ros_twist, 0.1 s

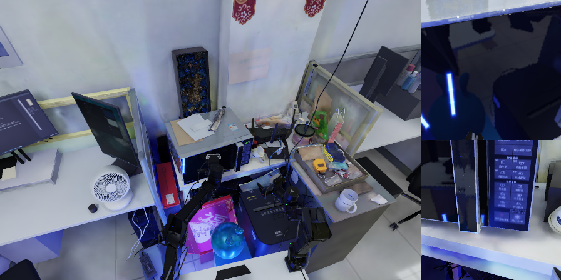R 393 -274 125, 91 41 -4, 41 -91 -1, 87. L 499 -1 209, 95 -14 -29, -15 -99 -2, 3. Camera -280 175 1167, 70 -15 -70, -20 -98 0

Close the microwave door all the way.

right_twist: {linear: {x: 0.000, y: 0.000, z: 0.000}, angular: {x: 0.00, y: 0.00, z: 0.00}}
right_gripper: {position: 0.088}
left_twist: {linear: {x: -0.064, y: 0.022, z: 0.004}, angular: {x: 0.00, y: 0.00, z: 0.00}}
left_gripper: {position: 0.002}
